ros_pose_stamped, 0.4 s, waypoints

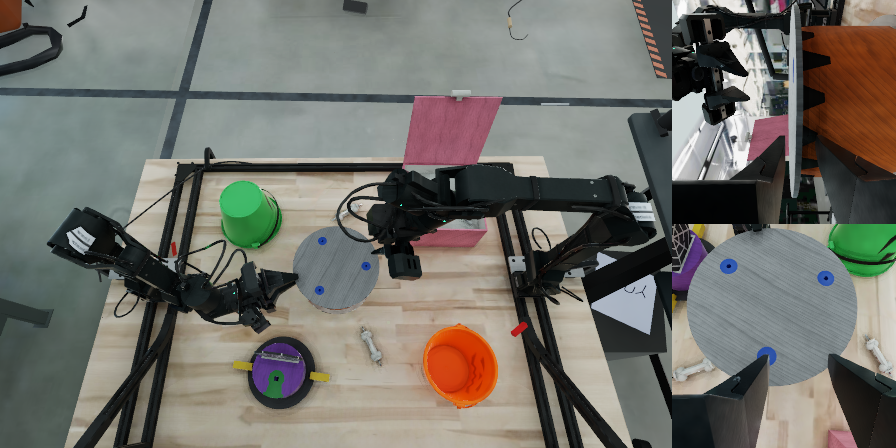R 30 -64 246, 0 56 -83, 100 7 5, 37. L -19 108 170, 30 -95 1, 0 -1 -100, 19. Camera -254 5 919, 44 1 -90, -1 -100 -2
right_pose: {position: {x: 0.0300, y: -0.0638, z: 0.2462}, orientation: {x: -0.646, y: -0.705, z: -0.217, w: 0.200}}
right_gripper: {position: 0.0370}
left_pose: {position: {x: -0.0190, y: 0.1082, z: 0.1703}, orientation: {x: -0.107, y: 0.695, z: -0.703, w: 0.105}}
left_gripper: {position: 0.0192}

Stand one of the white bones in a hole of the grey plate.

right_pose: {position: {x: 0.0894, y: -0.0624, z: 0.2196}, orientation: {x: -0.599, y: -0.771, z: -0.170, w: 0.132}}
right_gripper: {position: 0.0360}
left_pose: {position: {x: -0.0254, y: 0.1333, z: 0.1750}, orientation: {x: -0.144, y: 0.699, z: -0.697, w: 0.069}}
left_gripper: {position: 0.0202}
